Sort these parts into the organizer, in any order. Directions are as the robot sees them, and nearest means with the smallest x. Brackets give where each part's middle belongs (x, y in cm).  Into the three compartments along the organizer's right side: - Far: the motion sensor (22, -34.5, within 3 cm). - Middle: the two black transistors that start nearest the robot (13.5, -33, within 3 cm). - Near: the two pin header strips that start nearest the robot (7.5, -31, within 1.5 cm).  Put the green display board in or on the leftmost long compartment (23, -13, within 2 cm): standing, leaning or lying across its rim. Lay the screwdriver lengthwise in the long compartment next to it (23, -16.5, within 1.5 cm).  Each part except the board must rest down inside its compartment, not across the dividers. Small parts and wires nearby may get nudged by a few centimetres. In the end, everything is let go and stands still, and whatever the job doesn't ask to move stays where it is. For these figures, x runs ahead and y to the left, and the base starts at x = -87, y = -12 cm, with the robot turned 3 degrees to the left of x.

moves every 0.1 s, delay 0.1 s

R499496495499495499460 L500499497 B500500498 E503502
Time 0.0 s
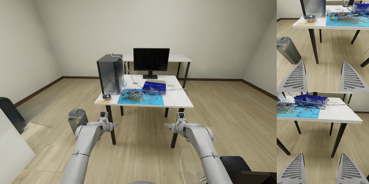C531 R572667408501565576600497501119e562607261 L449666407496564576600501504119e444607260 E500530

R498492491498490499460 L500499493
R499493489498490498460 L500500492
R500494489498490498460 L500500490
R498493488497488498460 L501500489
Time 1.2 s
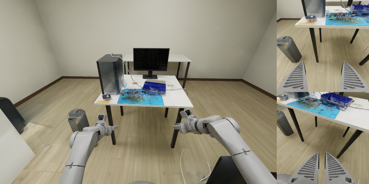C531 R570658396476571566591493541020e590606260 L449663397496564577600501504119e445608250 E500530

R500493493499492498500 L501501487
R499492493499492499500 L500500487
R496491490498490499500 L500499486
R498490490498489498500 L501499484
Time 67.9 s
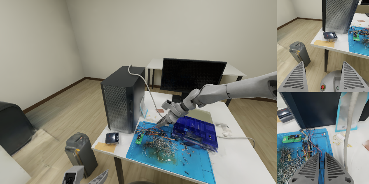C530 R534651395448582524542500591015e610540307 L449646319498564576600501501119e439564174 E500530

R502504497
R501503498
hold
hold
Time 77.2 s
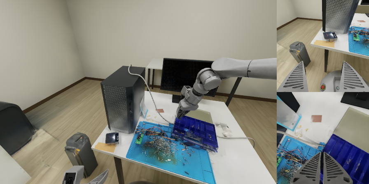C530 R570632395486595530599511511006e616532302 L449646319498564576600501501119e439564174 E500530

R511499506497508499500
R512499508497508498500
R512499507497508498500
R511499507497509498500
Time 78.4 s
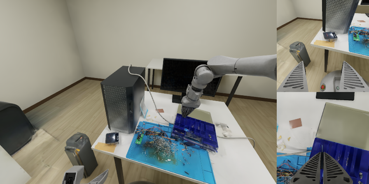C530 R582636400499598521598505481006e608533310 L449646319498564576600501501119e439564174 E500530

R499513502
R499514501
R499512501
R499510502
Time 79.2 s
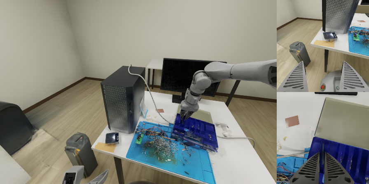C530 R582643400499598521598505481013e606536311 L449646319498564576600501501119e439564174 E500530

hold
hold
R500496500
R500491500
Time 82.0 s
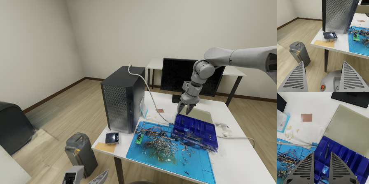C530 R576629399494599516599504511052e601530315 L449646319498564576600501501119e439564174 E500530

R491500495497489500500
R490501495498490499500
R489502494499486498500e493488504
R489500495499489499500e495485502
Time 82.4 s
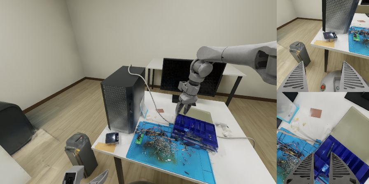C530 R572630395493599510595504530052e596528318 L449646319498564576600501501119e439564174 E500530

R489495502501489498500
R488497500502485496500
R489500498501488497500
R489501497501488498500
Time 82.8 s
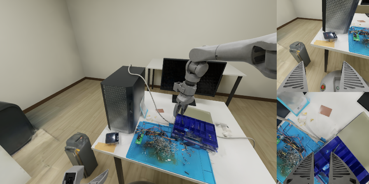C530 R568629395495599510589500545052e595524319 L449646319498564576600501501119e439564174 E500530

R488502496501486497500e495486501
R488502497500488497500e494485502
R486498501501488497500
R486501498501486497500
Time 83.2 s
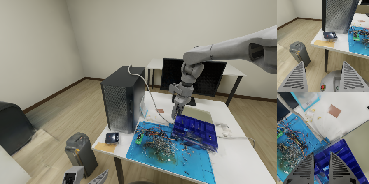C530 R563630393497600509580497560052e593520319 L449646319498564576600501501119e439564174 E500530

R488502496501487497500
R488503497501488497500
R487504496501487497500
R487504495500487498500
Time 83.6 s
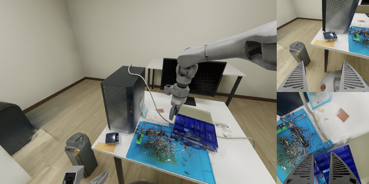C530 R558631391500600510568493573052e591517320 L449646319498564576600501501119e439564174 E500530

R487504495500487498500e493490502
R487504496501487497500e492491502
R484502497501486497500
R485504495500486497500
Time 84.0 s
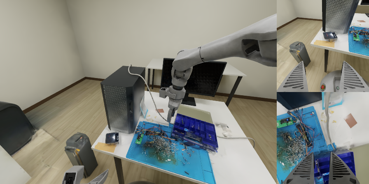C530 R553632389502599510553490584052e589515320 L449646319498564576600501501119e439564174 E500530

R486505495500486497500
R487505495500487497500
R488505495500487497500
R488505495500486497500
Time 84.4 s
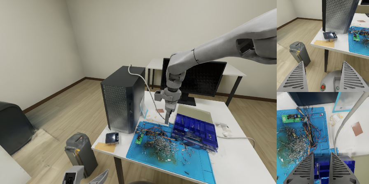C530 R549634388504599511539488591052e586513321 L449646319498564576600501501119e439564174 E500530

R489505496500487498500
R490504496500488498500
R492504496500489497500
R492504496500490497500
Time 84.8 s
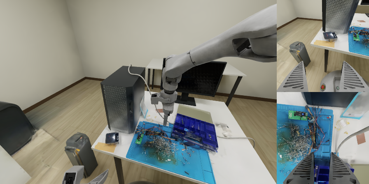C530 R544635386507599512520487597052e584512322 L449646319498564576600501501119e439564174 E500530

R493503496500491498500
R493503497500491499500e500501500
R494503497500492498500e500502500
R494504496500493499500
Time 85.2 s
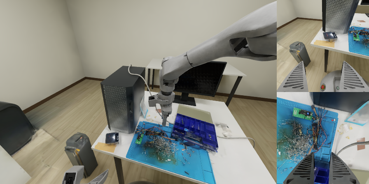C530 R542636386508599514509486599052e582511322 L449646319498564576600501501119e439564174 E500530

R495504495499493499500
R495504496499494499500
R496503497500494498500
R497502498500495499500
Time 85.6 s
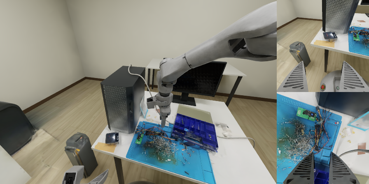C530 R540637385508599514502486599052e581511322 L449646319498564576600501501119e439564174 E500530

R497502498500495499500
R497503498500494499500
R496503497500494499500
R496503497500494498500
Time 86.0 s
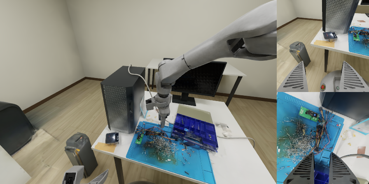C530 R538637384509598515494485599052e580511322 L449646319498564576600501501119e439564174 E500530

R496503497500494498500
R496503496499494499500
R497502497499494499500
R498501498500496499500
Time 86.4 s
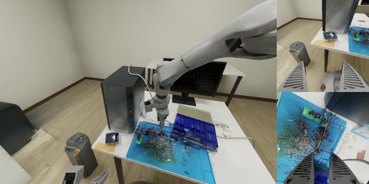C530 R537638384509598515487486598052e579510322 L449646319498564576600501501119e439564174 E500530

R499501498
hold
hold
hold
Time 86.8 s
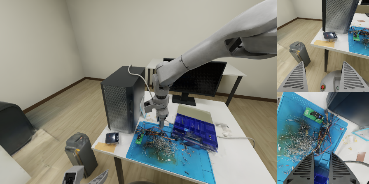C530 R536638383510598516485486598052e578510323 L449646319498564576600501501119e439564174 E500530

hold
R495503499500492498500
R490504496500485497500
R490504493499489498500
R490503494500489497500
R489504494500485496500
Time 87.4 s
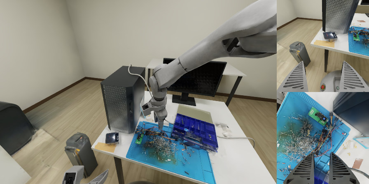C530 R533640383511598519467486593052e576509323 L449646319498564576600501501119e439564174 E500530

R490504493499488498500
R490504494499488498500
R489504494500485496500
R491503494500489497500
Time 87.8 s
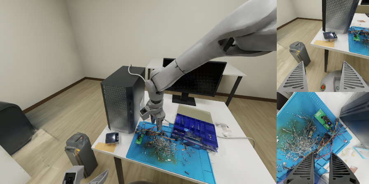C530 R528641381511597521449487585052e573508323 L449646319498564576600501501119e439564174 E500530

R491504494499489497500
R490504494499485496500
R492503494500489497500
R492503494500489497500e497502501
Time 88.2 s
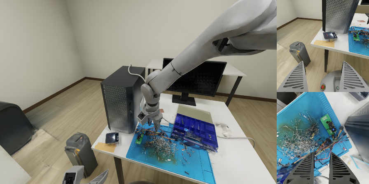C530 R525642379512597522436490576052e570507323 L449646319498564576600501501119e439564174 E500530

R489504495500484497500e496502501
R490505492499489498500
R492505493499489497500
R490504495500485496500
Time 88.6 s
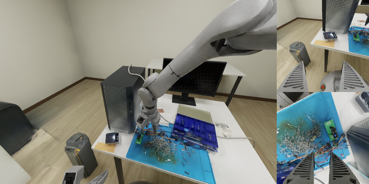C530 R521644378511596526422493562052e568507323 L449646319498564576600501501119e439564174 E500530

R493503495499490497500
R492504494499489497500
R490504495500484496500
R488505493500482496500
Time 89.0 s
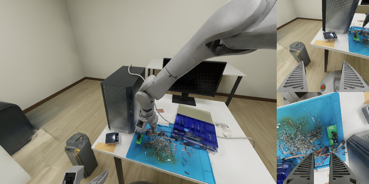C530 R517645376511596528411497545052e564506323 L449646319498564576600501501119e439564174 E500530

R487505494500483496500
R492503495500491498500
R492503496
R491503497
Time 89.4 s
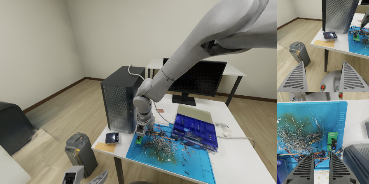C530 R513647374510595529405500531052e561506323 L449646319498564576600501501119e439564174 E500530

R492503497
R493503496e499509502
R492504495e499510502
R494504497
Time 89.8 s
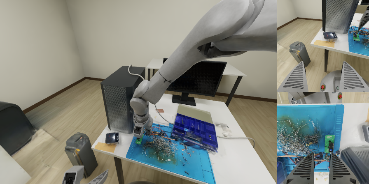C530 R510648373509595529405500531052e560507323 L449646319498564576600501501119e439564174 E500530

R497502499
R496502498
R494502498
R494502497
